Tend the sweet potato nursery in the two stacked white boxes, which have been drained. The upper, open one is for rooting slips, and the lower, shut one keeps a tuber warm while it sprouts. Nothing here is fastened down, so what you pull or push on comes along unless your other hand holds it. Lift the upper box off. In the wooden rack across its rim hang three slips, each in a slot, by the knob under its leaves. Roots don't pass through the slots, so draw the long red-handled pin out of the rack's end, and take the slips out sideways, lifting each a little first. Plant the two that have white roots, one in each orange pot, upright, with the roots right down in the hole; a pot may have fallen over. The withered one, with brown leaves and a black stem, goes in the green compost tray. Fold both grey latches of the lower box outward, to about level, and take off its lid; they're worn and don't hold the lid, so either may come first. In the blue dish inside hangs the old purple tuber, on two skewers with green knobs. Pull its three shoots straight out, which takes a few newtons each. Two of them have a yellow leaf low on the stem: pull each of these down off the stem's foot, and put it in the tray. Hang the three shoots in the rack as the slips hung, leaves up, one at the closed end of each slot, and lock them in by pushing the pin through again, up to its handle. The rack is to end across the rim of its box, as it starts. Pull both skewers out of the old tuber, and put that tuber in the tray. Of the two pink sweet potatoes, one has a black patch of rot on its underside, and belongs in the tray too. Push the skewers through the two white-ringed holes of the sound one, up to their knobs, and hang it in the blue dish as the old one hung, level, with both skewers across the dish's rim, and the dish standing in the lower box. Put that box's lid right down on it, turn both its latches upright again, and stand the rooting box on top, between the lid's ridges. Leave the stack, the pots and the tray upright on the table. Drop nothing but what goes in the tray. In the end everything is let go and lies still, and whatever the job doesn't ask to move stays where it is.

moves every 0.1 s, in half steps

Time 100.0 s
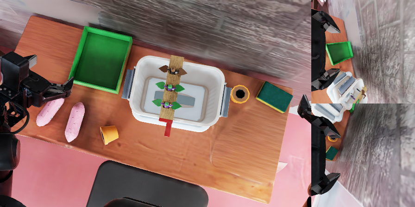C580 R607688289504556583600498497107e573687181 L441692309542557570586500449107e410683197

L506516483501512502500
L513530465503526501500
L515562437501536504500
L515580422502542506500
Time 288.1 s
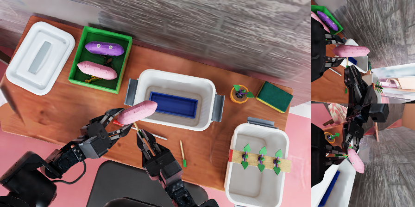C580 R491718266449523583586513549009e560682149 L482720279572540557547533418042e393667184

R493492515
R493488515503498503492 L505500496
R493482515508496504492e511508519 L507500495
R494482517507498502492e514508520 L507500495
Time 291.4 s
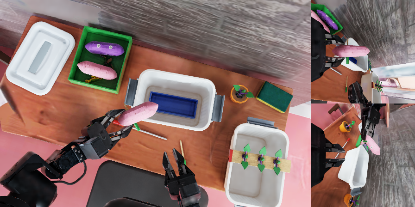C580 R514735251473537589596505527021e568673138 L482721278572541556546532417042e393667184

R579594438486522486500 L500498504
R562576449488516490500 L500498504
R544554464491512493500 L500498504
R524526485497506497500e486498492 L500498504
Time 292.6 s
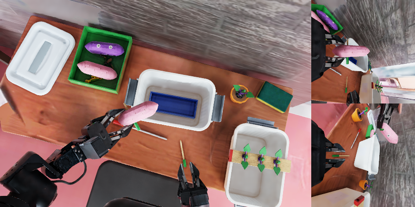C580 R526749242485545588599501516023e566672135 L482721278572541556546533417042e393667184

R501544515
R501548519499502498500
R501542519
R498532511
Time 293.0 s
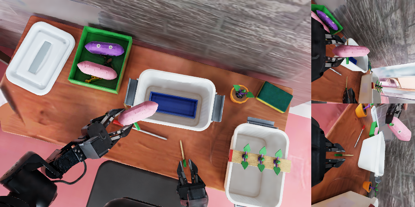C580 R526758245486546588599500515023e563676139 L482720278572540556546533418042e393667184

R498524507
R499512503500500500477
R499510498497500499477
R500510494496500500486
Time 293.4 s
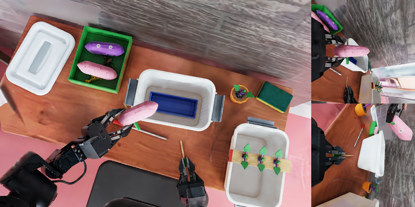C580 R526758246487544589599500515009e562677141 L482720278572540556546533418042e393667184

R502510493496500500492
R502510493496500500492
R501510491497500499492
R501488491
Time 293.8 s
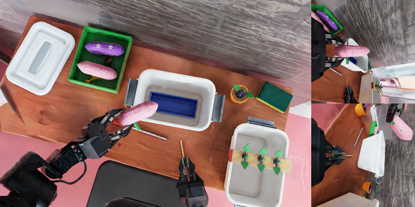C580 R526758246487545588599500515009e562677141 L482720278572540556546533418042e393667184

R502466493
R500450496
R499450498
R501472497
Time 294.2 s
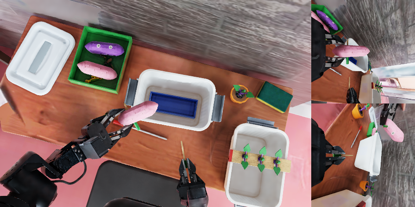C580 R526751246487546588599499515009e564674137 L482720278572540556546533418042e393667184

R501490497
hold
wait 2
R501474502504500500492 L523482498500508513490
R498450505508500499492 L544462496500516523490
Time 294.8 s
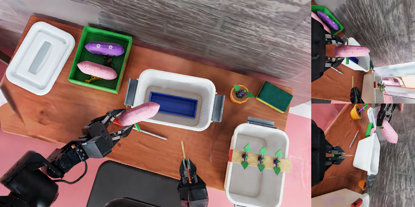C580 R526747246487544589599499515009e565672136 L484720278570547554541535416042e394668187

R495422508519502499492 L590464494501528532490
R491404510527502498492 L615488493500532539490
R486400514533502498492 L607496496500526528490
R483404517536504499492 L585500498502520516490
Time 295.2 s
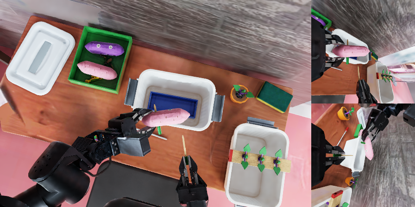C580 R525730248489528595599495513009e566670133 L499719277566563542518541410042e399678202

R486438514528502500492 L544506498501510508490
R488470509519502499492 L519500499
R496492506508502499492e486508503
R497498503
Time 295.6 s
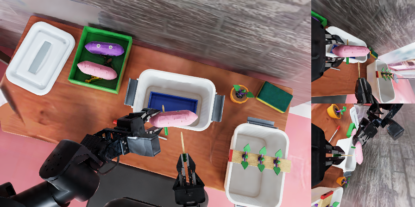C580 R522721250491514599599493510009e564671134 L505719276565565539513542410042e402681207

hold
hold
hold
R498498505504498500492
R499496509508496504492
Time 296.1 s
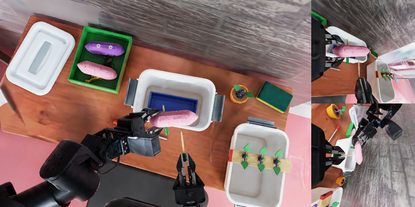C580 R522721251490512599599494511009e563671134 L505719276565565539513542410042e402681207

R500496513508496504492
R500496513507496502492
R500498506
hold
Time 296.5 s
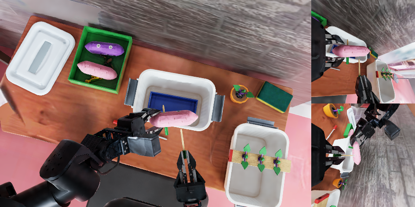C580 R522720252488508599599494513009e564673136 L505719276565565539513542410042e402681207

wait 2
R500500504
R498500507
R498498511
R499494513
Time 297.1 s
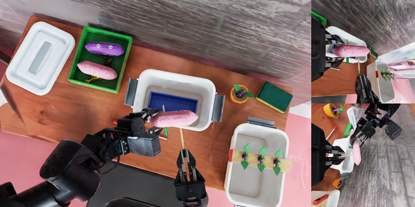C580 R522720254487508599599494513009e564673137 L505719276565565539513542410042e402681207

R499492515
R497492516
R497492516
R497492514
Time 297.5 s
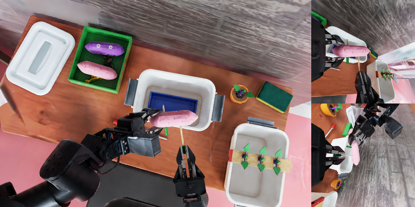C580 R522719256487508599599494513009e564674137 L505719276565565539513542410042e402681207

R499494509
R500496504
hold
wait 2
R498496507
